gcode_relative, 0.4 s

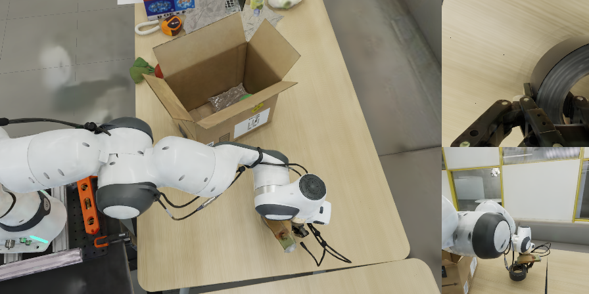R 732 -153 56, -1 -1 -100, -29 96 -1, 30. Camera 439 -392 1206, 11 44 -89, 97 -23 1

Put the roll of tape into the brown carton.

G91 G1 X-13.7 Y37.4 Z108.5 A-0.2 B0.0 C0.1 S0.3
